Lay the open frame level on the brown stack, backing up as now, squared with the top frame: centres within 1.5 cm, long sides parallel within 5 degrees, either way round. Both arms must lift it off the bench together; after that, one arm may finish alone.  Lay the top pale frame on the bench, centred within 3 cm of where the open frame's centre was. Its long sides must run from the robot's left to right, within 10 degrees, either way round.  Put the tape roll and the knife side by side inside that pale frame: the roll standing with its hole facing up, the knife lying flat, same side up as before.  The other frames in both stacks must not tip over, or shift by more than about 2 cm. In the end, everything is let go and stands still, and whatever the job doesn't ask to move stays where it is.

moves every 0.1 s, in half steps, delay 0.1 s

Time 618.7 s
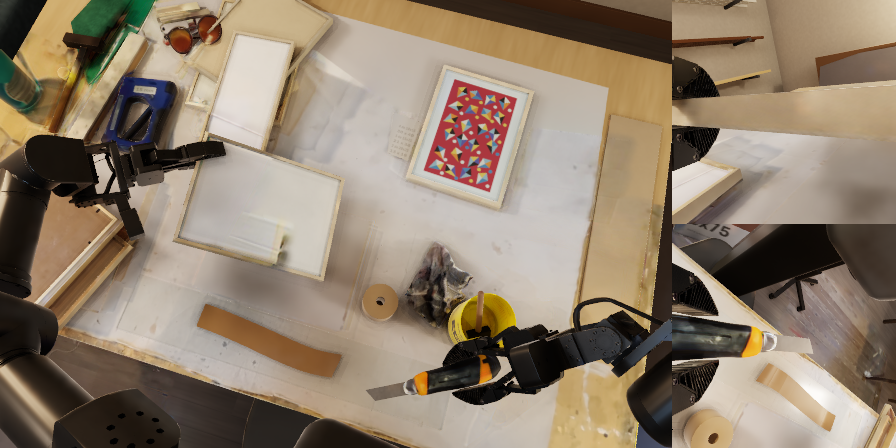C572 R546703251434572481472500596040e630633192 L446713357591526532470595508016e391665269

R478498500e501508506 L508504485501508504490
R489498496 L503504493
hold
hold
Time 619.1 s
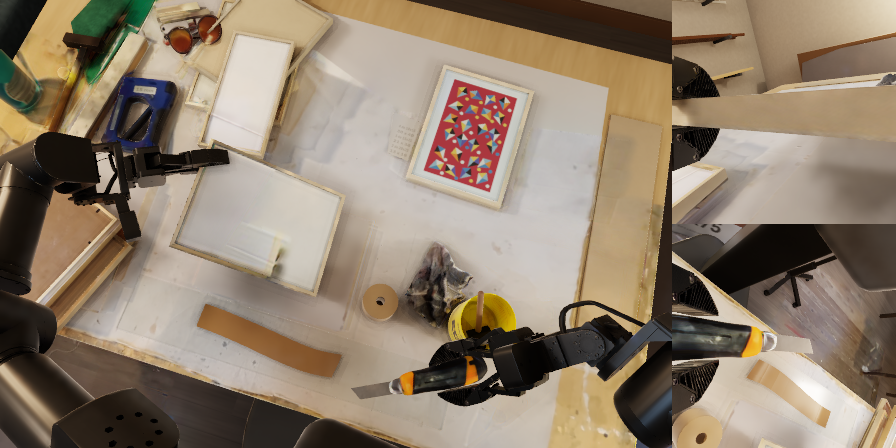C572 R540703251433572482474500597040e630633194 L448714353592529526467594511016e391664269

L500504498
L500504498
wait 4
L502514500500502500490
L502528500498504500490
L500542502499504504514
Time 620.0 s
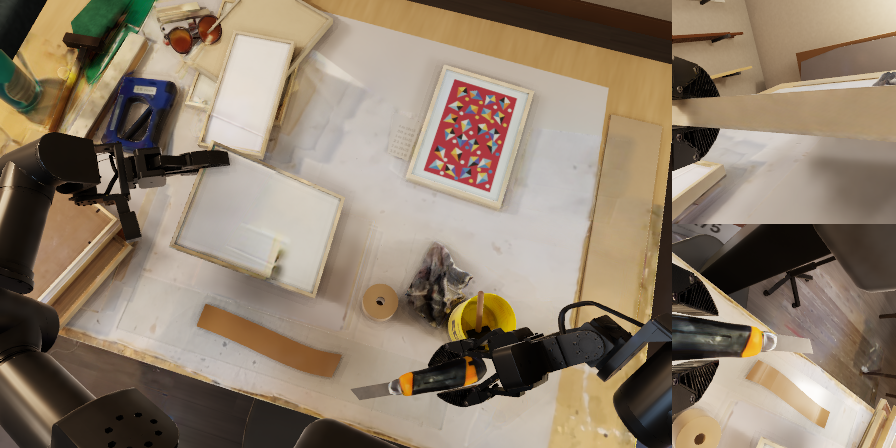C572 R540703251433572482474500597040e630633194 L448717352592530524467594511016e392664270

L497546505501504508506
L485556506505502519514
L477564508509500531509
L475568506512500535516
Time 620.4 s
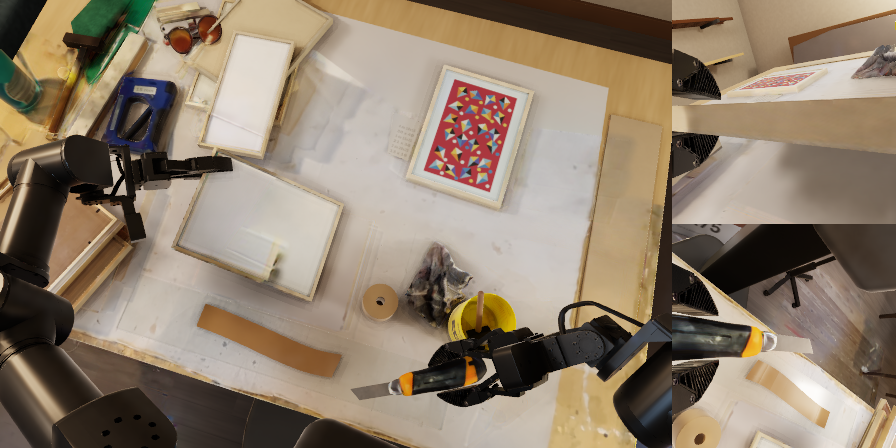C572 R540703251433572482474500597040e630633194 L447727354590538523458590514026e395666272

L476566504512500535512
L474558502509500531515
L472546504508502525510
L461526510504502514506
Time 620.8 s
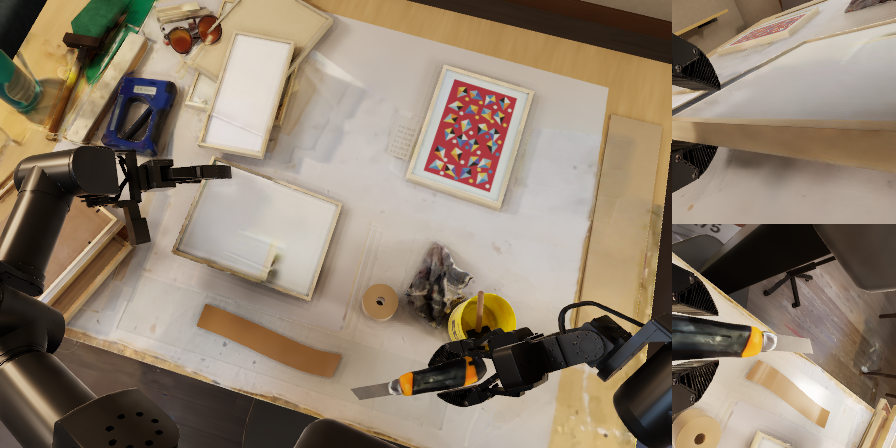C572 R540703251433572482474500597040e630633194 L442738355579555527440577520043e393666270

L454510513
L456502517
L464502514
L479506505
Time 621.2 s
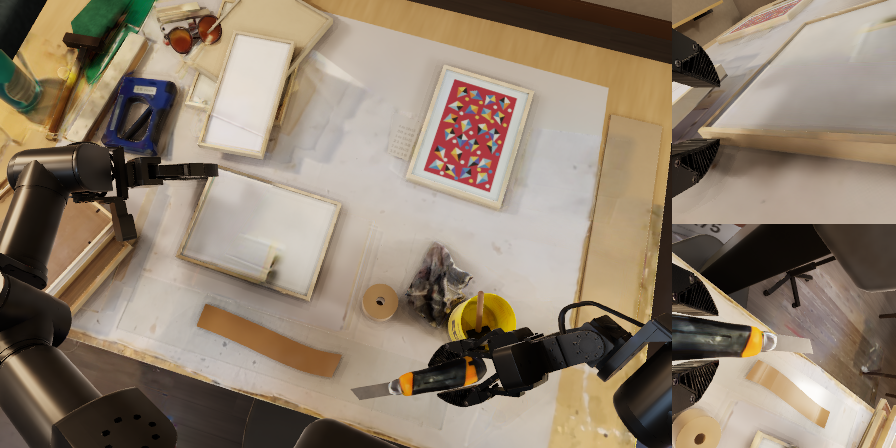C572 R540703251433572482474500597040e630633194 L435740357578557527438575521047e395666272

L488508502
L496508499
L496508499
L495508497
